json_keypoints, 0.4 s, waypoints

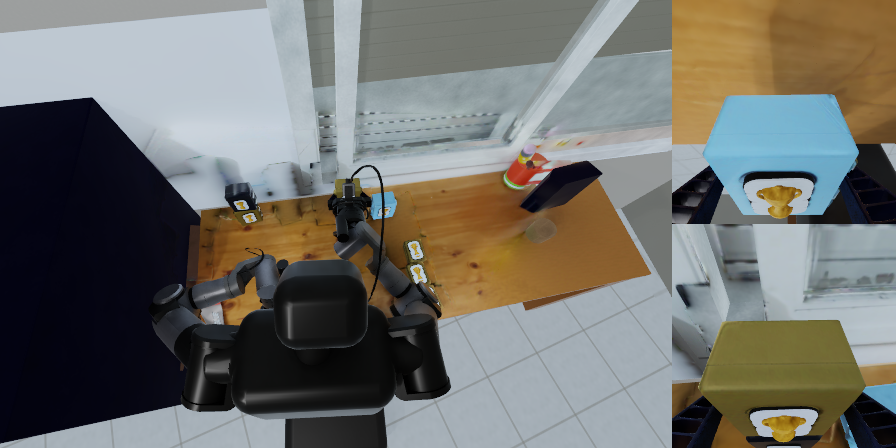R 569 -114 207, 91 2 -42, 3 -100 1, 89. L 127 133 78, -31 -5 -95, 16 -99 0, 87. Camera -36 -50 1242, 42 -1 -91, -5 -100 -1
{"right": {"points": [460.0, -116.8, 256.8, 567.5, -59.7, 206.5, 570.6, -168.2, 207.1]}, "left": {"points": [164.8, 138.9, 192.3, 136.1, 80.0, 78.3, 118.9, 186.1, 78.5]}}

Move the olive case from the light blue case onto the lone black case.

{"right": {"points": [460.0, -116.0, 254.8, 568.0, -67.9, 205.1, 570.6, -158.2, 205.7]}, "left": {"points": [165.7, 138.7, 186.0, 135.5, 88.7, 72.1, 121.2, 177.1, 72.2]}}
